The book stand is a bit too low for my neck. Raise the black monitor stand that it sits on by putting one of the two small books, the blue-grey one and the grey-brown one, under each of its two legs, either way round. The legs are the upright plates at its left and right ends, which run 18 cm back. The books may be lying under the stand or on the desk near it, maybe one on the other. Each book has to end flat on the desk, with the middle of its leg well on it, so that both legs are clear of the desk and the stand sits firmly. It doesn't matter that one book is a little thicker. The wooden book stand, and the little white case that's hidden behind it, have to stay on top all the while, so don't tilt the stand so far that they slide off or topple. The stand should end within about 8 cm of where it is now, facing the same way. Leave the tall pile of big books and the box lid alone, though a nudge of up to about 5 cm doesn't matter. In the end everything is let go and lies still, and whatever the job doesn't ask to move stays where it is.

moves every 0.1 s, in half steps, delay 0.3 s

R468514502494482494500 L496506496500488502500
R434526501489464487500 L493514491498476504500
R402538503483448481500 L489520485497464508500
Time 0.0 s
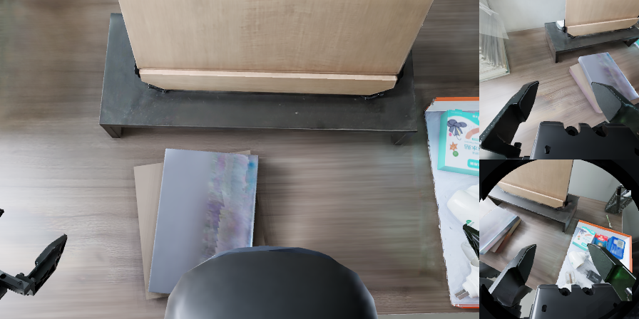C576 R574632269465560572592505540082e577629207 L438637263532558575593494465082e441635203

R390542502482440479500 L481524481495456512500
R382548499480438478493e541454543 L481536462489462509500
R380552497480438478493e548434560 L483542453487472507500
R373560488479438482494 L472546448487484507500
R369564486479442486500 L468550441481496507500
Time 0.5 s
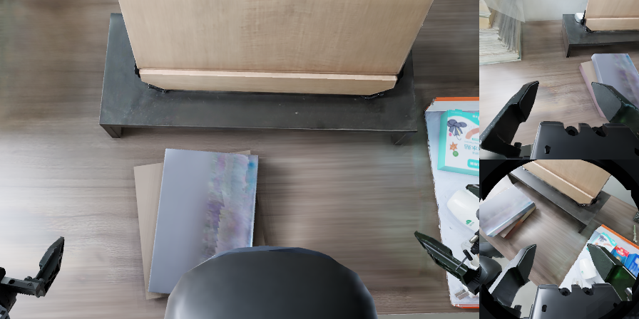C576 R559639270455571554576499565081e579627211 L435642259512562577599496488082e445635198

R375572481481448487500 L462556441481500507500
R386582471479452482500 L464560443482502505500
R398592466480458478500 L473566458486502503500e519480481
R404592471484460477500e426528607 L482568467490502503500e517492489
R423580480492466477500e432514581 L491558481
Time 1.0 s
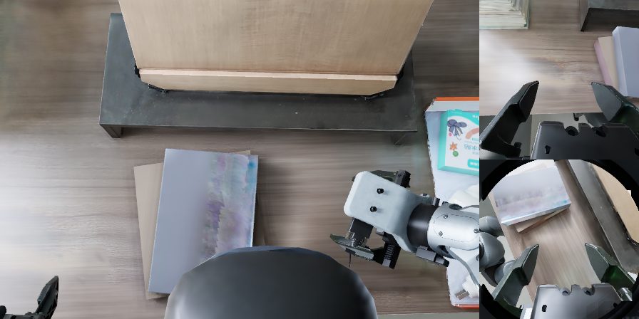C576 R531649272448582525539497592074e583619234 L430653247502572569600498499082e454627184

R435570483491470481500 L495548488
R461542487495482490500 L496528494
R486518503502494494500 L498512494
R500500506 L498502496
R495494508 L498498498
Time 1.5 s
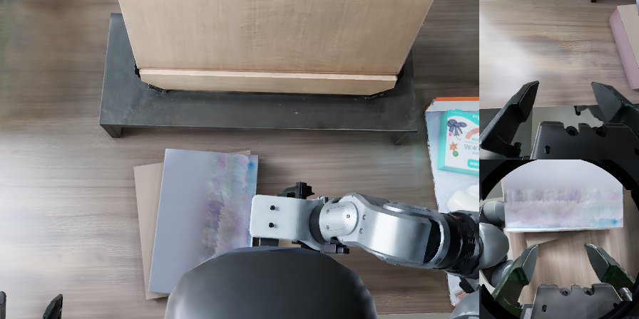C576 R511666267455589502512504599074e569625254 L427666242503575566600498498082e458627182

R496494506 L496498498
R495494508 L496498498
R497494508 L496498498
R498494504 L498498498
R498496502 L498498498
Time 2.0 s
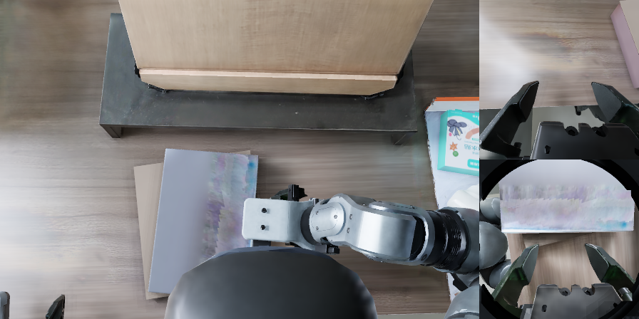C576 R510668267457590502511503599074e567626256 L427667241503576565600498498082e458627182

R498496502
hold
hold
hold
hold
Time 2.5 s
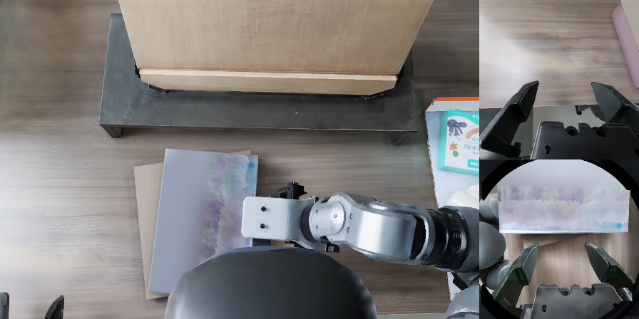C576 R510667267456590503511502599074e567626256 L427667241502576565600499498082e458627182

R488514501
R476528502
R453526507
R439516509500502494500
R427510511499502488500
R425508510499504486500e397502530
R425508512499504486500e400490525
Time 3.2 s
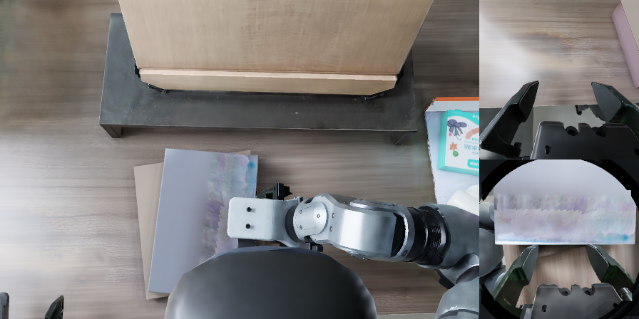C576 R503669268455589503510502599074e561628258 L427667241502576565600499498082e458627182

R423510504495502486500
R419510504495502488500
R419510508497504488500
R421510510499508490500
R421508510499510492500
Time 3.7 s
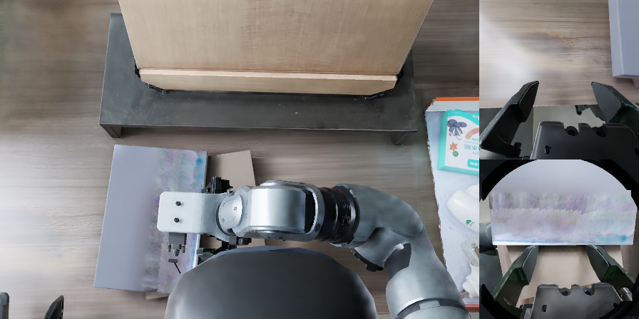C576 R484669269462592503509501600074e538628263 L427667241502576565600499498082e459627182

R425510510499510492500e419452484
R425510512500510494500e418444474
R433510509500512496500
R442512504496510496500
R471512510498508498500
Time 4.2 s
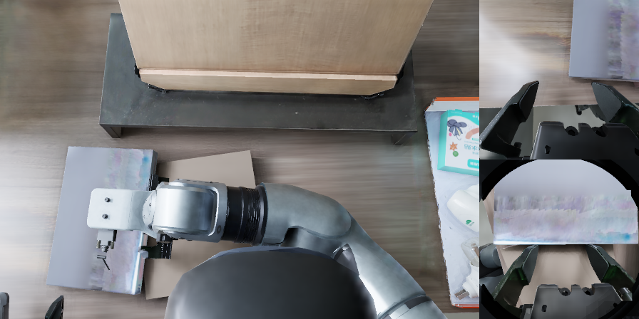C576 R465669270468595503512501599074e518619261 L427667241502576565600499498082e459627182

R495510518502506498500
R511508515
R507504509
R506504506
R504504506
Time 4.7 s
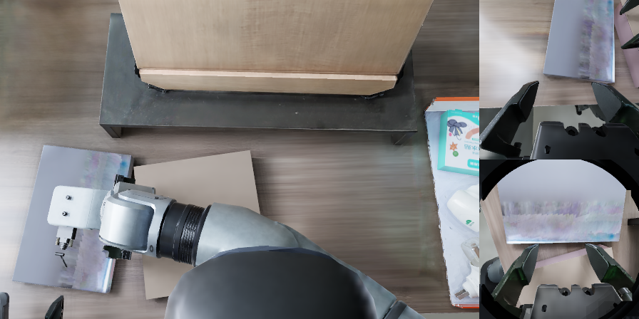C576 R455670270468595503517503599074e505611253 L427667241502576565600499498082e459627182

R504502506
R504502504
hold
hold
hold
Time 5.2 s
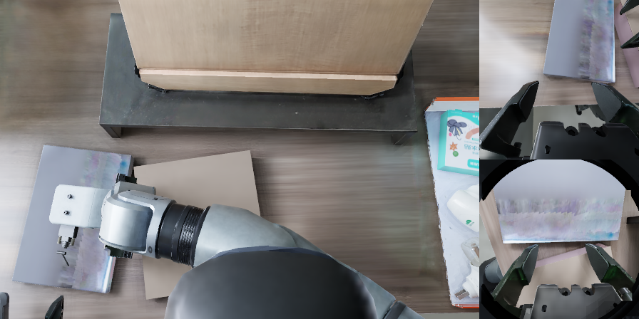C576 R455671271469595504517501599074e505611253 L427667241502576565600499498082e459627182

hold
R503510488
R506520476498498500500
R504526474
R498526478
R486520495502496506500
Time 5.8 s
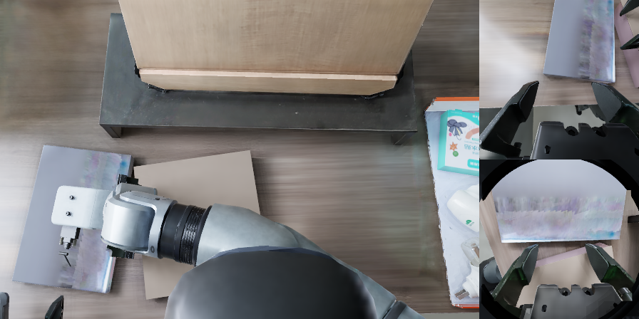C576 R456672270470595504517501599074e505612253 L427667241502576565600499498082e459627182

R479516508501494510500
R464508523502490524500
R455504533503488534500
R448498526505484540508
R452496524505484538508
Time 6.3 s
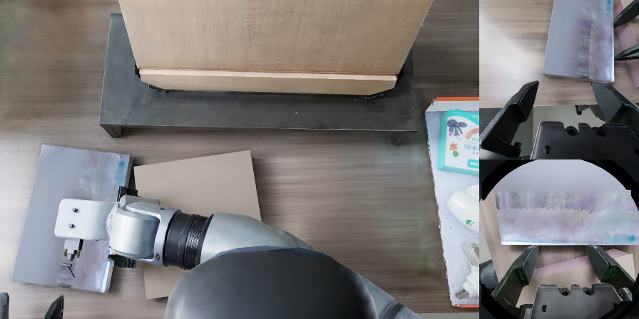C576 R453677268464593502513503599074e506615252 L427667241502576565600499498082e459627182

R488496503504482506505
R525498490504480474500
R556502474506476448500
R572508469505478438500
R575508486504486448500
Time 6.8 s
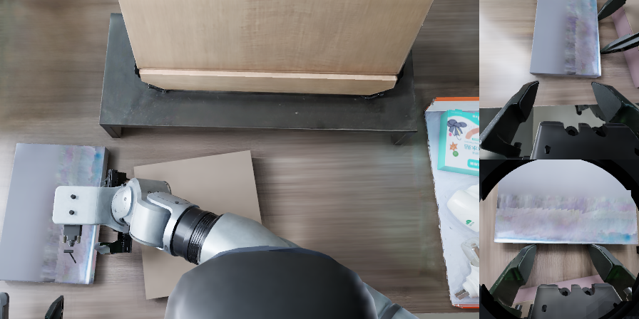C576 R447677272449586499502502600081e505616250 L427667241502576565600499498082e459627182

R572506501505494460500
R573504513504500470500
R579502514506500472500
R594502505504502476500
R596502503503502482500
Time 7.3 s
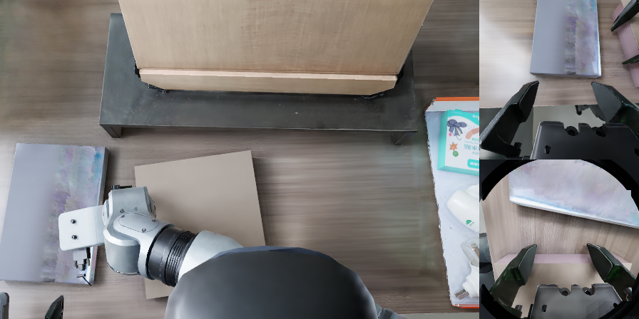C576 R458677267480598495488502599081e503613247 L427667241502576565600499498082e459627182

R602500504499504488500e586530555
R602498504499504490500
R596496507500508494500
R593494513502512498500
R591494513500514500500
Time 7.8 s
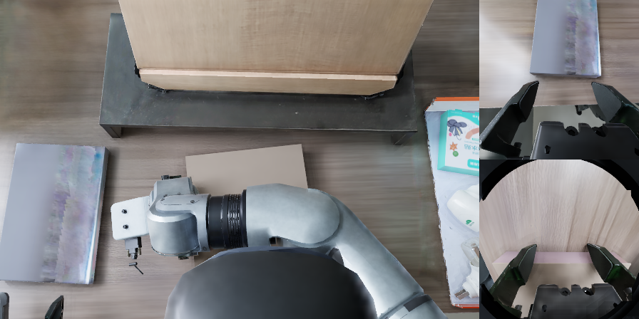C576 R480678271494600498491501600081e519617263 L427667241502576565600499498082e459627182

R593494515500516500500
R579494512498516500500
R566494507498514502500
R536496501498508502500
R514496497
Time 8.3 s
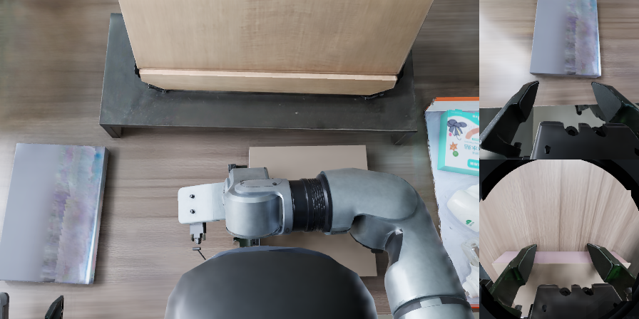C576 R502678275496600500501500600081e538621267 L427667241502576565600499498082e459627182

R496472498499508518485
R488448497499514536485
R493438483502526548475
R498440470506534555483
R514454453506542553479
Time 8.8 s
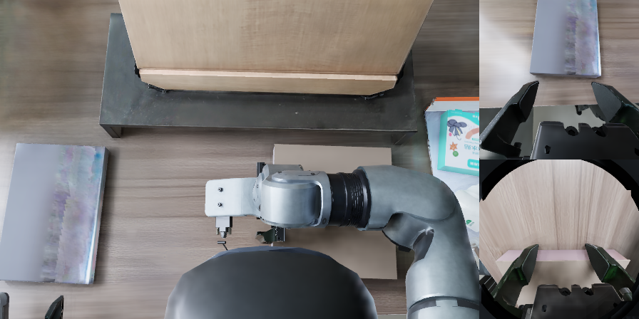C576 R509676276492600501508500600071e548622266 L427667241502576565600499498082e459627182

R524464450509548547486
R534470452511552543481
R537474455513554541487e600494363
R537478457517554543483e597462331
R533480460519554546488
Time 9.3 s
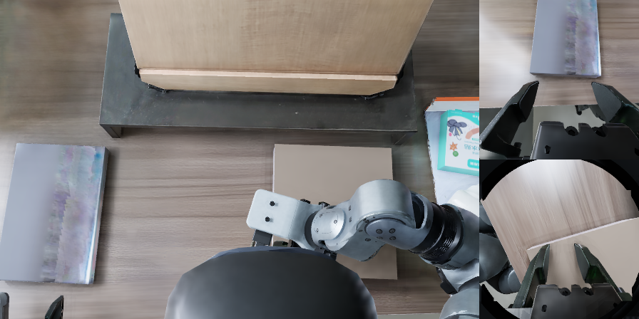C576 R516670266463592510538505592035e568627251 L427667241502576565600499498082e459627182

R527478462524550548487
R523478460528546550492e526378396
R511480459524542550488
R522484472523536540492
R513488485516520525500
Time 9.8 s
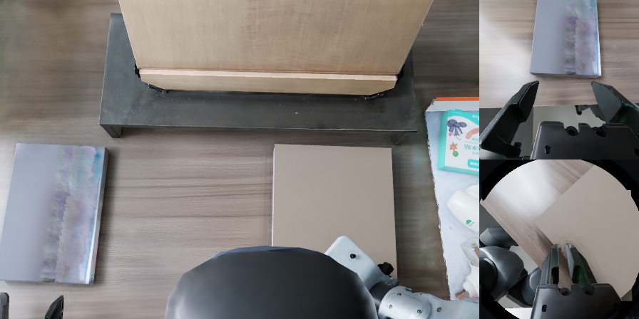C576 R529671251451580534573515567009e587613219 L427667241502576565600499498082e459627182

R505492492509508511500
R498496496
R499500492
R499500492
R499500492
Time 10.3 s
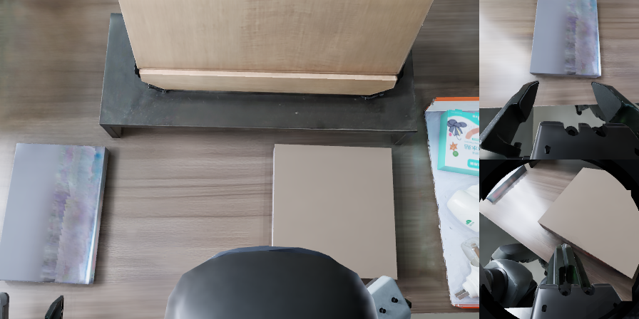C576 R532670246445564553580524555000e586606206 L427667241502576565600499498082e459627182

R499500492
R498500496
hold
hold
hold
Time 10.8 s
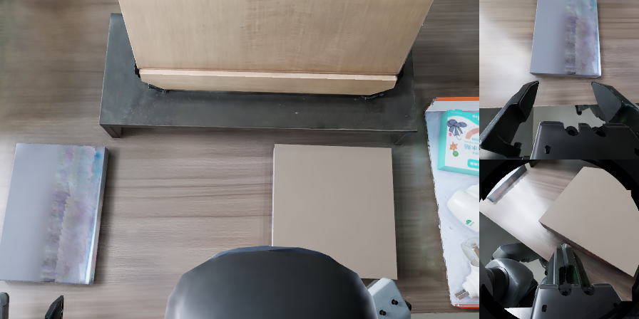C576 R532670246445564553581524554000e585606206 L427667241502576565600499498082e459627182

R502516502 L508518501500498500500
R506532504 L516538503500494500500
R509542511 L523550512500492500500
R511542515 L523552520500494500500
R509528535500502496500 L516534531
R510516551504506494500 L507518541
R509506567509508493500 L502506556502500500500
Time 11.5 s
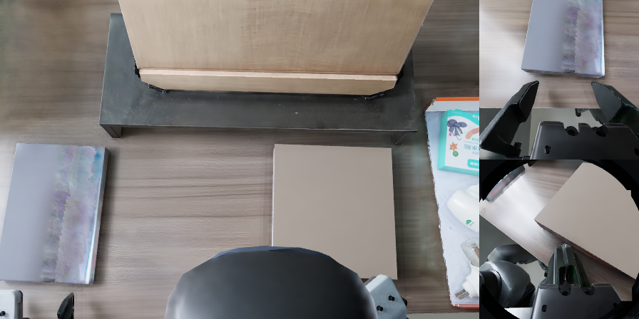C576 R532674247444563554580524554000e584610205 L429673242499576565600499502082e461630183

R512502581515512493500 L503500570508502501500
R512502585515512491500 L502500586514502499500
R512502583515512491500 L501502594518502499500
R514502583515512491500e487542519 L501502598520502499500
R514500583515512491500e484542521 L499504598520502499500
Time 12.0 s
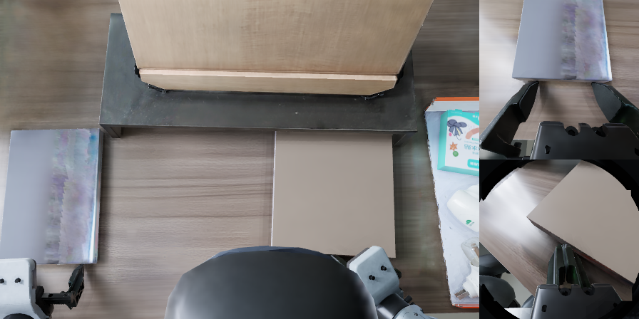C576 R533677259448562559582519553000e583617208 L430676253498573568600499503082e458636190

R516500577513510491500 L497502588518504501500
R517498571513510491500 L496500578516506501500
R515498545508508495500 L499500546510506501500
R512496527506506496500 L502500524506504500500
R511494517 L505496512
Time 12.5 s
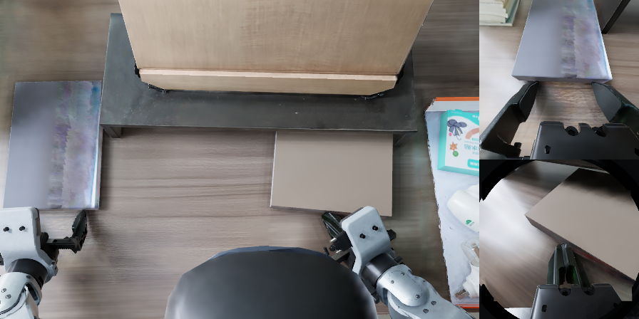C576 R533677275454558567586511550000e581626213 L429676273499563578600498503082e454644202

R509494517 L507496511
R509494515 L507496511
R509494515 L507496511
R507494515 L507498509
R505494510 L504498506
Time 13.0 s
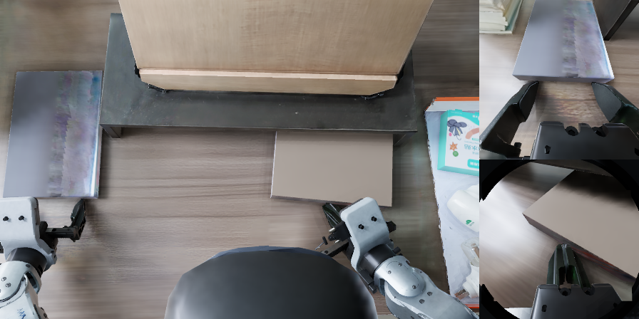C576 R534678277456558569587509548000e580628214 L428677277499561579600498502082e453645205

R502496506 L504498504
L502498502
hold
hold
hold
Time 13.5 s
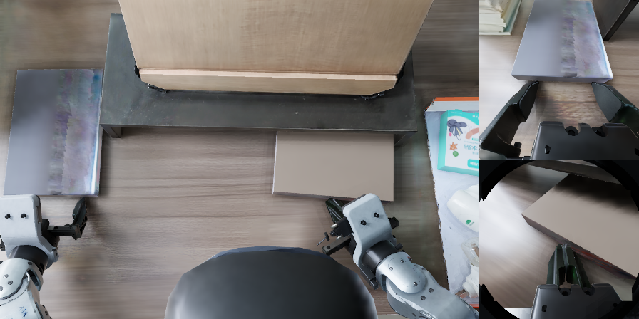C576 R535677279458557570588507547000e580628215 L428677277499561580600499502082e453645206

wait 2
R514498497 L497496516504506500500
R529498494 L496492530506510500500
R525500518502504500500 L494496550512512501500
R513504541504510500500 L493502562514510499500
R505504567508520499500 L498504574516504499500
R505506573510524499500 L502506576516498499500
R504510575510524497500 L507508573516494499500
R504512575510524497500 L507510567514494499500
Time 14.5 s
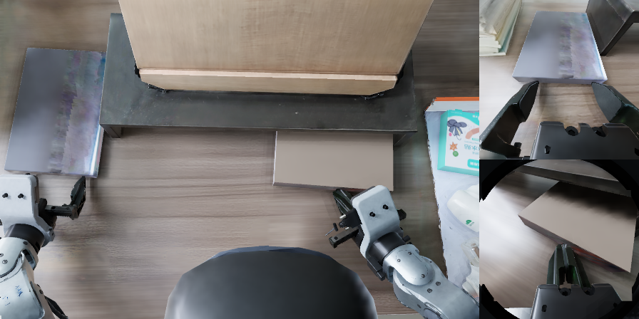C576 R537676284460554574589507544000e579629216 L428675288506553584600499494082e450646213

R505512565508520495500 L506510553510494501500
R506510555506516494500 L505508540506496500500
R506510529502508494500 L504506522
R505510510e486510501 L503506510
R520496469510510497514e495504456 L516490473512498499485
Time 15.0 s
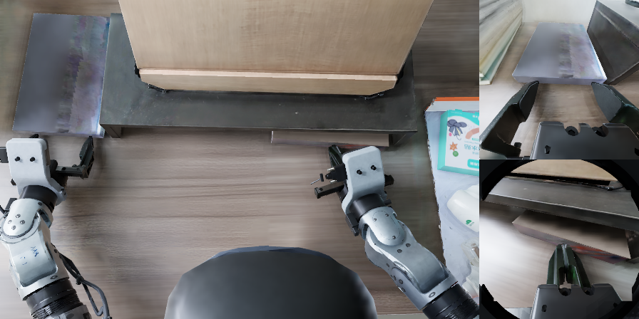C576 R537676301473546585596504528000e572638224 L429676303504543590600499496082e452649223

R539482439520520499510 L530478442524498498485
R576464452536528503519 L562460454540498499472
R607452488548532504512 L587448488548500500479
R620460507548532502517 L593450511548500502475
R612472504540528501511 L585462510540500503484
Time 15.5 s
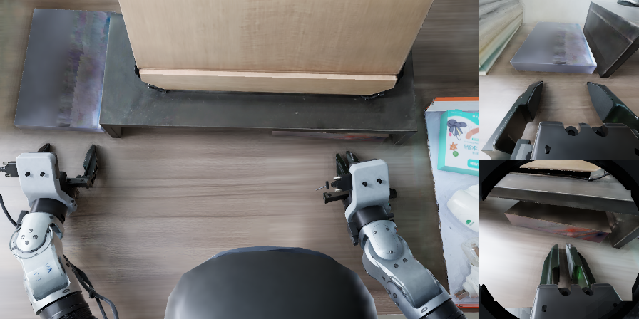C576 R543677297484541590599502516013e570639219 L433676298503537593600498497063e456650219

R568486499522516500506 L554478506524502502492
R530496496508506499500e488506493 L528494502510502501500
R504502496e490504493 L510500501
R500506496 L506504500
R496510496496498498500 L506504500
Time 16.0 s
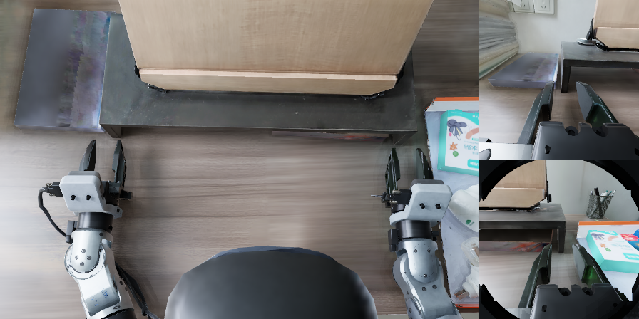C576 R564669298505512599600503495032e567640213 L449668298503508600600499497033e469652214

R494512494 L506504500
R494510496 L506504500
R494508496 L504504498
R496504498
hold
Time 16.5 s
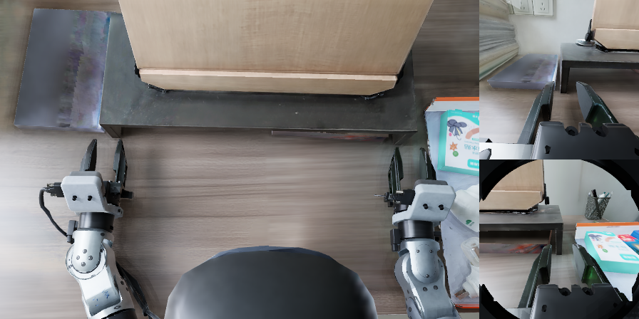C576 R565669297505512599600502495032e566640213 L450668299503508600600499497033e469652214

hold
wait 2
R500498522 L500502524
R501498544 L501502546
R501500564 L499504566498502500500
R507504571 L499510570
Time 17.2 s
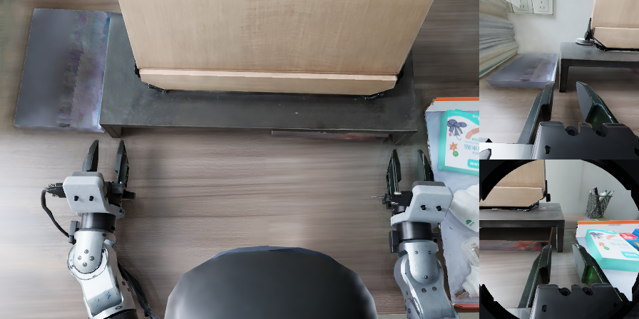C576 R564669298504512599600502495032e566641214 L450668299503508600600498497033e469652217

R509504567 L499512568
R512506559 L499512562
R511506547 L498508548
R509504539 L499504538
R508504521498502502468 L498500522500502502467
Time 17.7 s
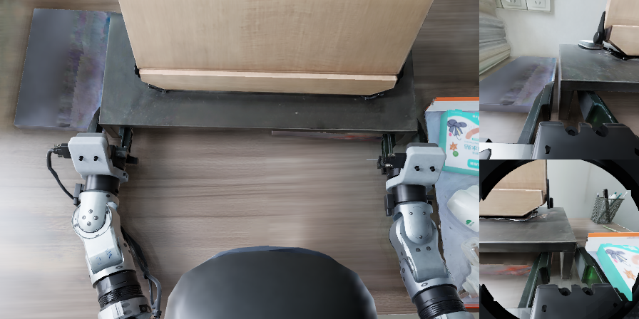C576 R563669313503512599600501497032e565643225 L451669315504509600600498496033e466652228

R507504509498502502468 L497498512500502502467
R506504502498502502482 L500496506502502502481
R502504502498502500488 L506496504502504500487
R502502502498502500488 L506494504502504500487
R502502504498502500488 L506496504500504498487
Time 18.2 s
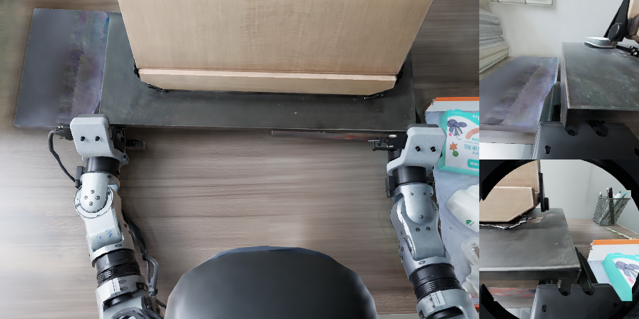C576 R564669317503512599600502497013e564643230 L450670319503510599600499498014e465651233

R502504502 L506496504
R502502502 L506496502
R504492502 L506484502504504500490
R502480502502500500490 L506474502
R502474502 L506468500506502500490
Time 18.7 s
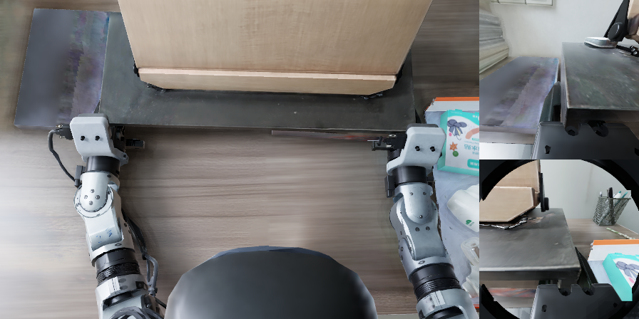C576 R564669317503512599600502497013e564643230 L449670319503510600600499498014e465651233

R504468502506500500490 L506462500510502501490
R504470504508502501490 L506464504512502501490
R504472506510502501490 L506466506512502501490
R504472506510500499490 L506466506512502501490
R504472506510500499490 L508466507512502501490
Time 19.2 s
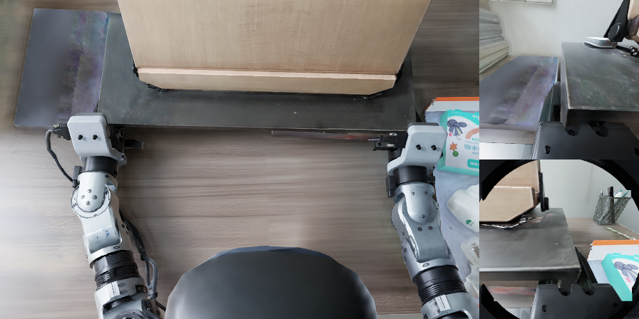C576 R564669316503515599600502497013e565642229 L449669318503512599600498497014e465652232

R504474506510502501490 L507466509514502501490
R506474506510502501490 L505468508514502501490
R506474506510502501490 L505468508514502501490
R504476506508502501490 L505470508512502501490
R504476506508500501490 L505472508512502501490
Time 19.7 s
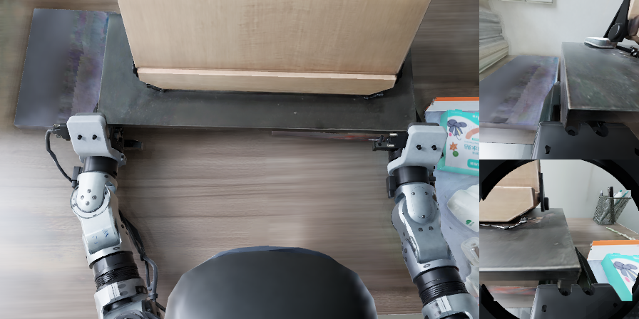C576 R564668316503515599600502497013e565642229 L449669318503513599600498497014e465652232

R503478508508500501490 L504476506510502501490
R501480508508500499490e494504502 L502482506506502500490
R500484506506500498490 L500490502
R500488504
R498494502
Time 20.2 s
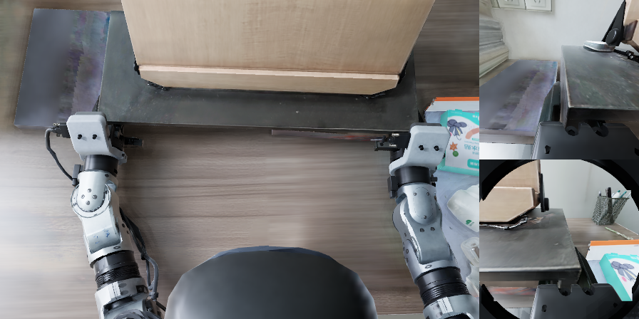C576 R564668316504514599600503496013e565642228 L450667319504509600600498497014e465652232

L500506500
L500506500
L500504498
hold
hold
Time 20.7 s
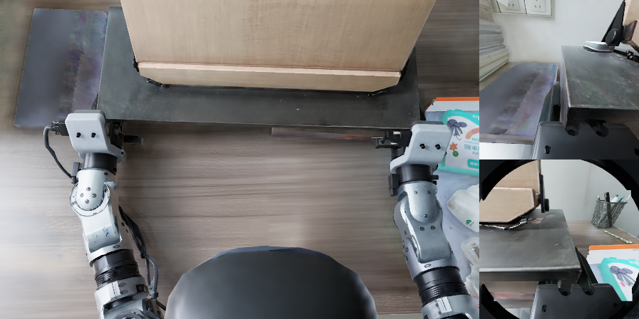C576 R564666317504512599600502496013e565643228 L450665319504507600600498496014e465652233

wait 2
R500486500 L500490500
R500474500 L500480500
R498466500 L500474500500500498490
R500466502500500500490 L500472500
R486480501 L486484501
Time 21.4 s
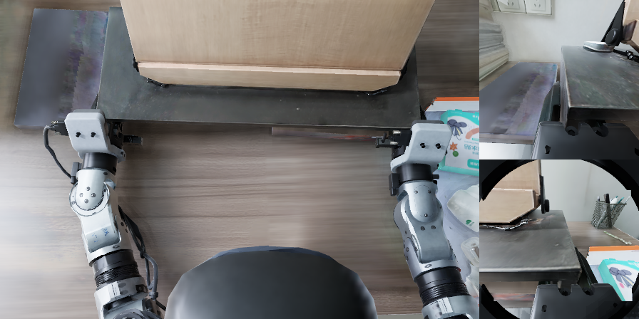C576 R564664317504512599600501496013e565642228 L450665319504508600600498496014e465652232

R474492500 L472494500
R452502500 L450500500
R438502501 L436502501
R430498503 L428500501
R430496503 L426500500
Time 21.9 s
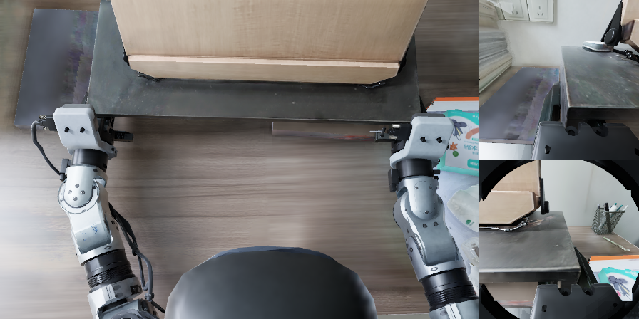C576 R561660317504512599600501496013e566642227 L447661319505508600600499496014e463651233

R446508502 L446512500
R466518501 L466522499
R484524501 L484526499
R490526499498498498490 L490524497
R492524499 L492520495
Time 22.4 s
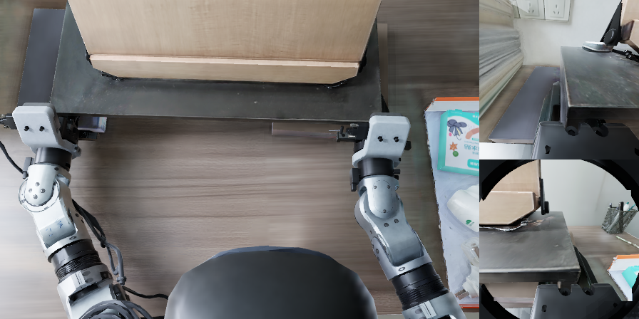C576 R549660318504512599600501496013e561644229 L434662320505508600600498495014e456649236

R492520499494498500490e486506499 L492518495494496498490
R492520497492498499522e488506497 L492516495492496497520
R492518497492498499522 L492516495492498497520
R486522495492496499516 L488526495490494495515
R482528493490494499500 L479538492486488493500
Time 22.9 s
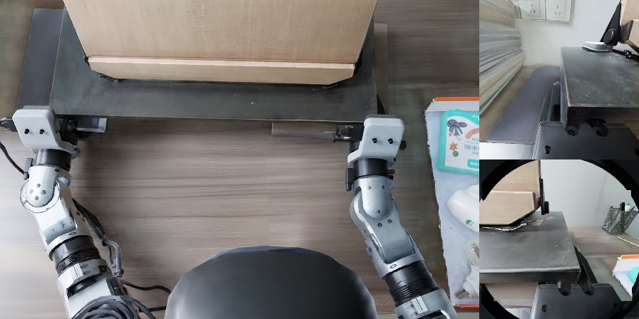C576 R548661318505509599600501495015e560645229 L434663321506504600600499494016e456648238

R484526493490494499500 L481534493486488495500
R490516493494496500500 L486524493490492497500
R496514496 L492520493492496497500
R500512496 L496516494
R502512496 L498512496
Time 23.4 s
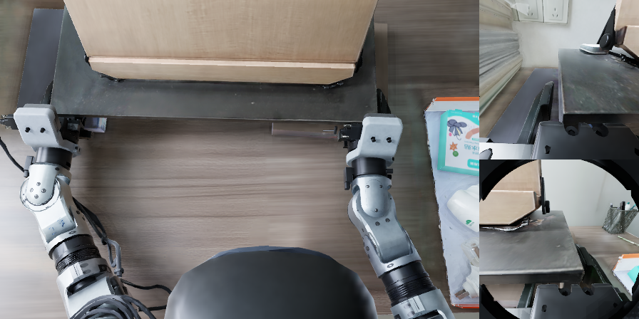C576 R547662318504510599600501495033e558645229 L434663321506505600600498494034e456648239

R502512496 L500506496
R502512496
R504510496
R504508498
R502506498
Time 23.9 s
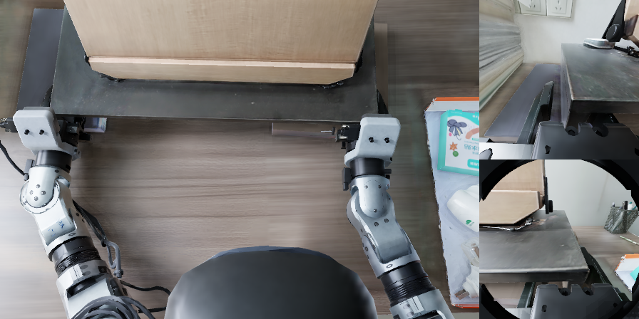C576 R547662318503510599600501496033e558645229 L433665320505507600600497495034e456648238

R502504500
hold
hold
R499498464 L499500464
R498496426 L498500426
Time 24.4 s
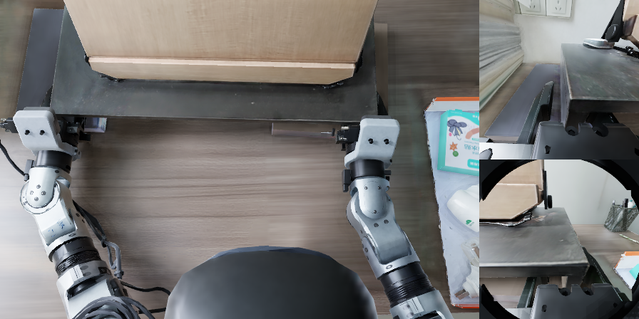C576 R547663318504511599600501496033e558645228 L434665320505507600600497495034e456648237

R492484395500498500500 L496486395500500500500
R486470389500498502500 L494470389502500500500
R486456397488498503500 L496454397490498501500
R485446409478498504500 L497444411478498502500
R486456447484498505500e508474448 L502454450484498503500
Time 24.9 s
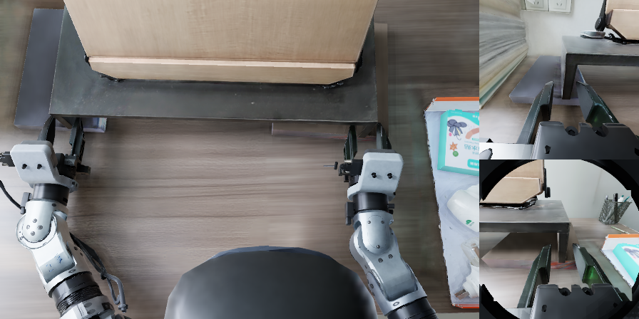C576 R548665303505515599600500495033e561644217 L433667305504511599600498496034e457650225

R490478477492498505500e494492475 L501476480494500500500
R498492498 L498492496
L494500496
L494500496
L496500496
